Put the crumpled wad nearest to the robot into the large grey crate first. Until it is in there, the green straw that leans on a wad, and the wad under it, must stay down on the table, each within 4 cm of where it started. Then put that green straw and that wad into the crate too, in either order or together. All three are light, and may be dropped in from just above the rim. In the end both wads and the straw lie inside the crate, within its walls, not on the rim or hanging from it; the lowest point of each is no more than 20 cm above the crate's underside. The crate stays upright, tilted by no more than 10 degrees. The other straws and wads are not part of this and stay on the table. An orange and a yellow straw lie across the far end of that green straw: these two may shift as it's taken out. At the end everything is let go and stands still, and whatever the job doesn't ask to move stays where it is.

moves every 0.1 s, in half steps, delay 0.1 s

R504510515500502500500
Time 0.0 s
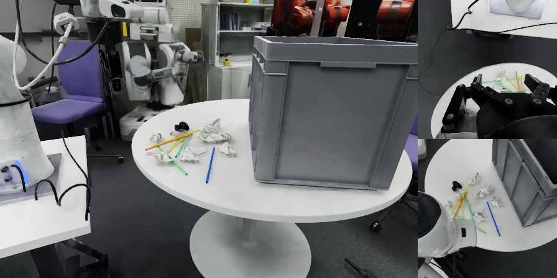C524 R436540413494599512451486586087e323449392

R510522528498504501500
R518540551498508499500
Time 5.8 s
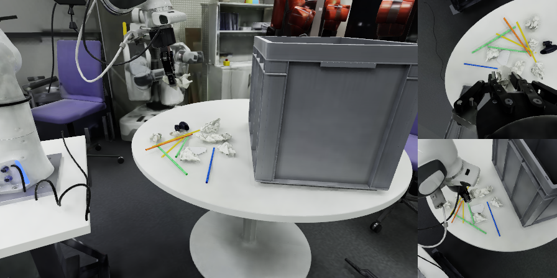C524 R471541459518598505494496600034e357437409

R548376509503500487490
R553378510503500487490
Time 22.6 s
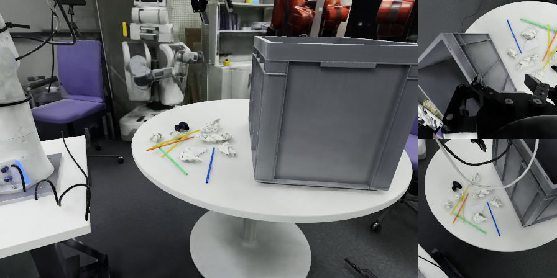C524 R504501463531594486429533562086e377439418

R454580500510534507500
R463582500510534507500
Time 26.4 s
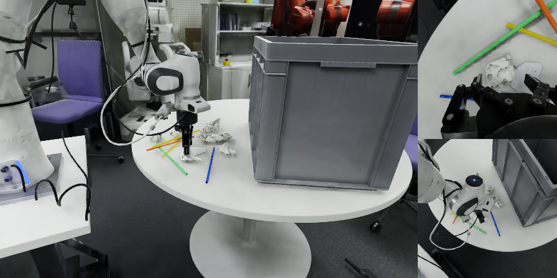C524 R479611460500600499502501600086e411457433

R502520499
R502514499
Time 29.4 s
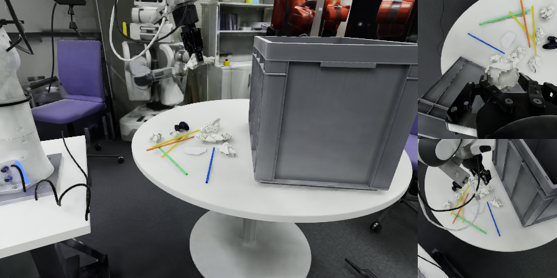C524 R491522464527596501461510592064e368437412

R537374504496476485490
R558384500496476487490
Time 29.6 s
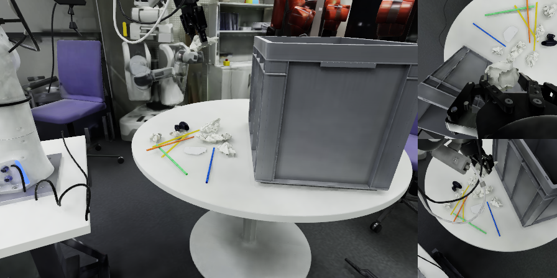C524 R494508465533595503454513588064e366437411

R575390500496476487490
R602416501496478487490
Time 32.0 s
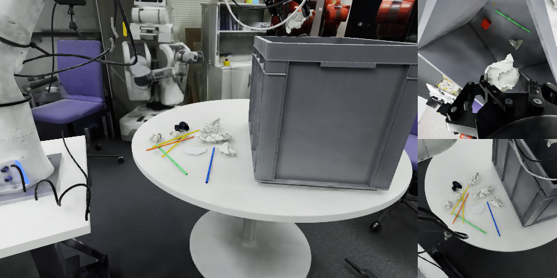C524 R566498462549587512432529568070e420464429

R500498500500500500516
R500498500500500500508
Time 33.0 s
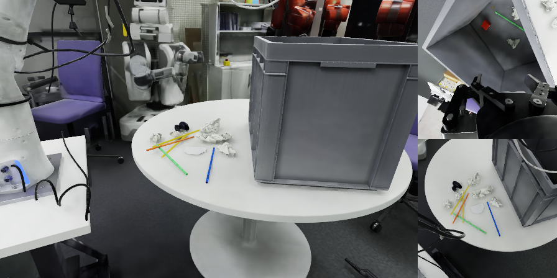C524 R558483460549586513432528568086e414457427

R482470495
R493488498
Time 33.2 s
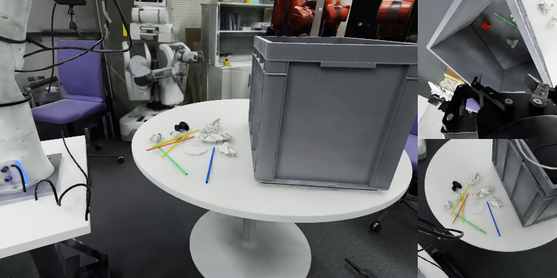C524 R557481460549587513432528568086e412456426

hold
hold
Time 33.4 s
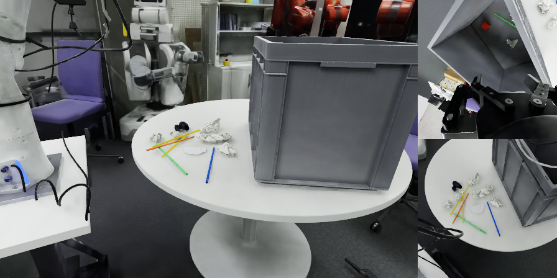C524 R556479460548587512432528568086e412456426

hold
hold
hold
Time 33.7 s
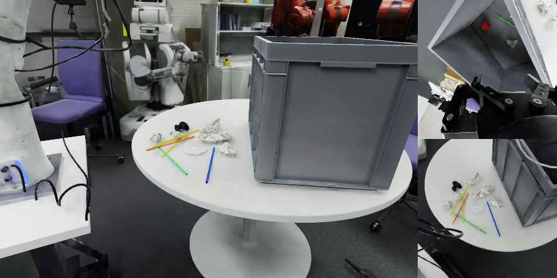C524 R556480460548587512432528568086e412456426

hold
hold
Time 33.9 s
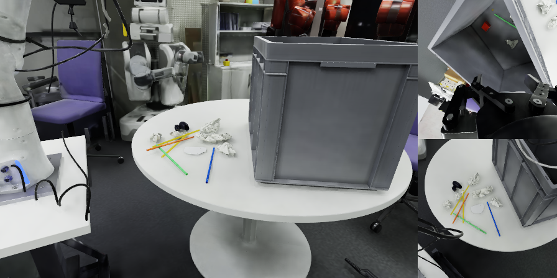C524 R556480460549587512432529568086e412456426

hold
hold
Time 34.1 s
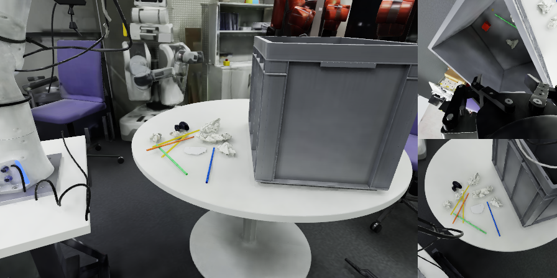C524 R556480460549587512432529568086e412456426

hold
hold
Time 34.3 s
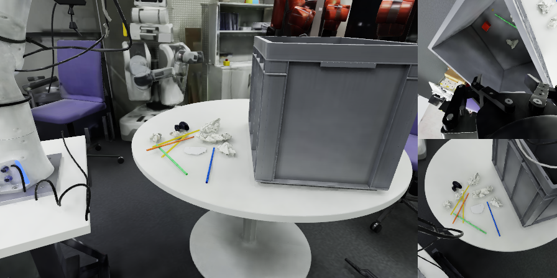C524 R556480460549587512432529568086e412456426

hold
hold
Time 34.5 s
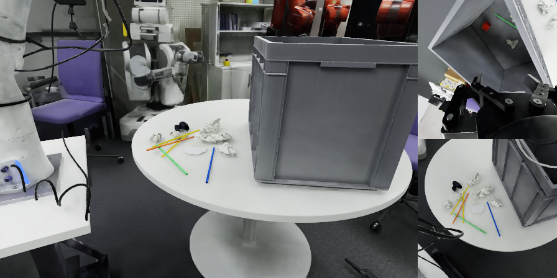C524 R556480460549587512432529568086e412456426

hold
hold
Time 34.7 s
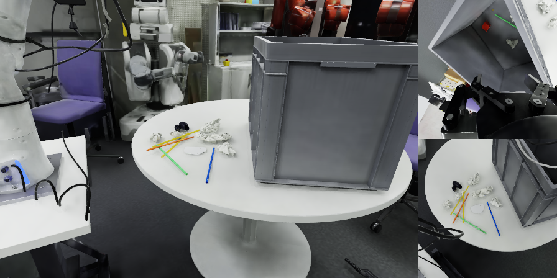C524 R556480460549587512432529568086e412456426

done
